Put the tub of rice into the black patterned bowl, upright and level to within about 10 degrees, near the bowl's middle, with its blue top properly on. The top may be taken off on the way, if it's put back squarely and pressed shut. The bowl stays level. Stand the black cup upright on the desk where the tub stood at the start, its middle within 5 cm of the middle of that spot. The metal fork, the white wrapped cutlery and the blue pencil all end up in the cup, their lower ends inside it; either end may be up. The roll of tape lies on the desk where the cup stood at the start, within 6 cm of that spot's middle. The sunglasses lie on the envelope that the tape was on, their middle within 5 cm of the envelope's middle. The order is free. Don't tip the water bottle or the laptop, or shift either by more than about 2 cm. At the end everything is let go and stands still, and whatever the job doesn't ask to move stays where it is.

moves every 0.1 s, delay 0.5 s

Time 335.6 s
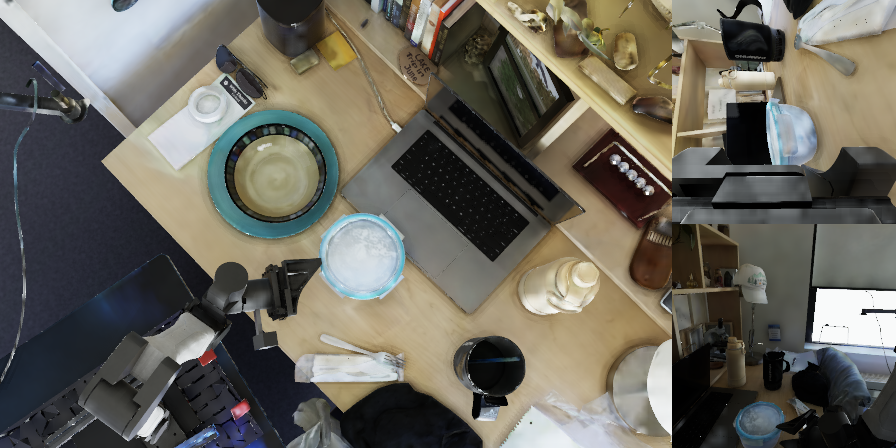C581 R492840284594531515469595492052

hold
hold
hold
R502500500
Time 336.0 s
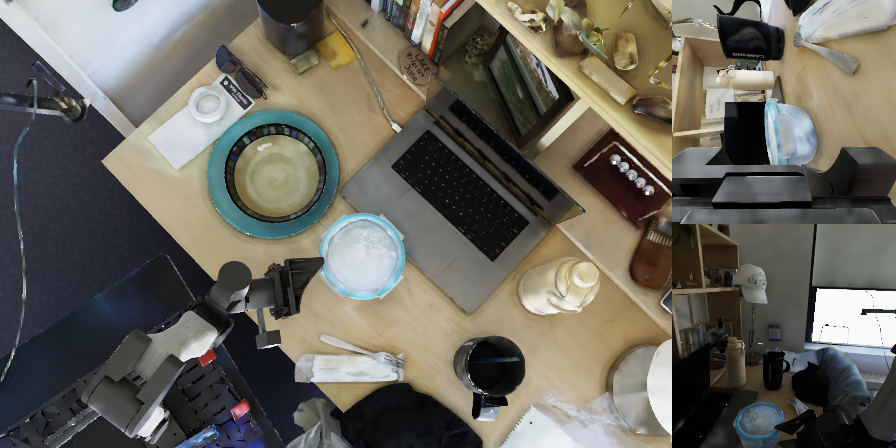C581 R493841285593532516469595491052

R503501500
R504502500
R504502501
R504502501
R504501501
R505501501
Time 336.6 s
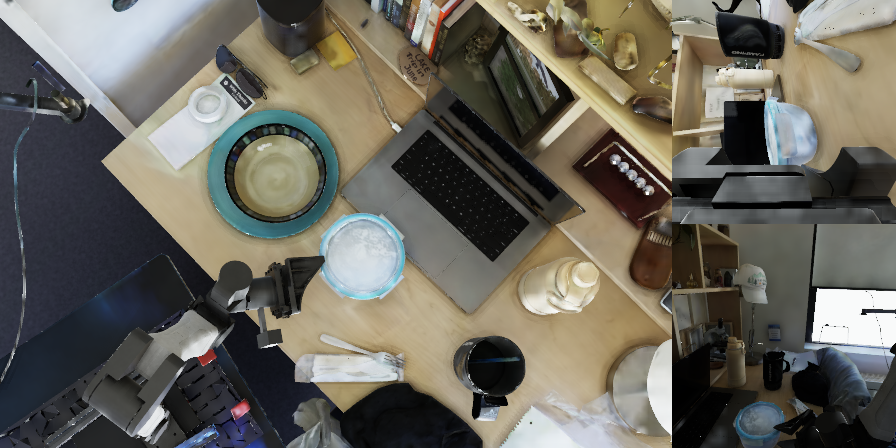C581 R494841285593532516469595491052

R505501501
R503501501
hold
hold
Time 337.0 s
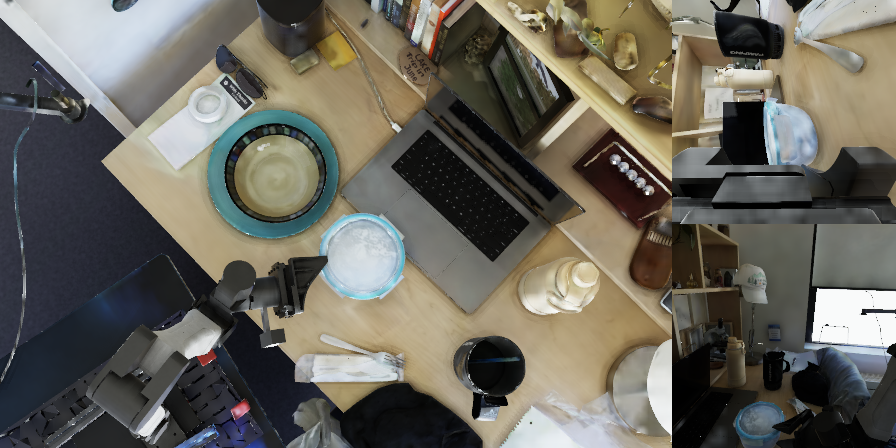C581 R495842285593532516469595491052

hold
R499501500500500500460
R499500500500500500460
R499501500500500500460
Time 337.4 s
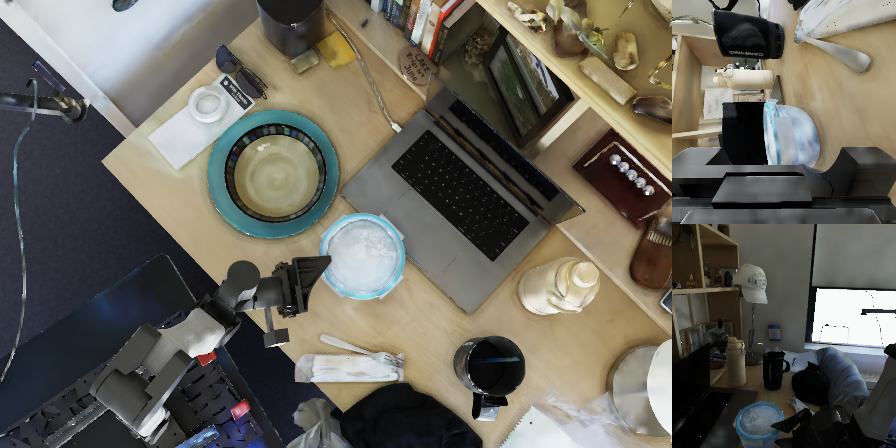C581 R497842285593532516469595491052

R499500499500500500475
R499500500500500500475
R499500500500500500475
hold
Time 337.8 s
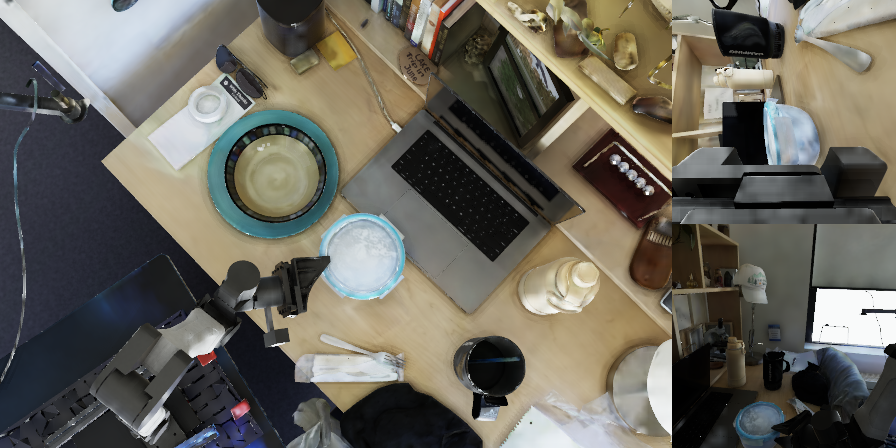C581 R497842286593532516469595491033

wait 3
R496499499
R492499498
R488498497
R486497495500501501490
R487493495498500504478
R490491495497500507482
R495484497497500510482
R501479499497500512482
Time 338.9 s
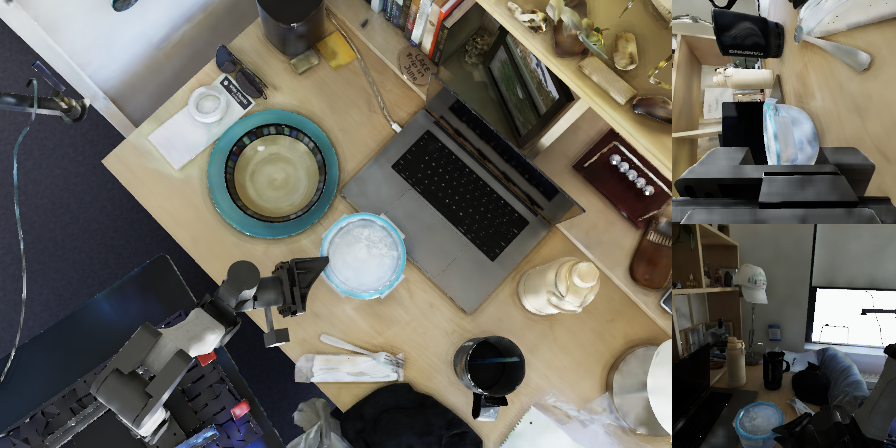C581 R496842286593532516469595492024

R506476501498500513490
R507474501499500514490
R508472501500501514490
R509471501501501514490
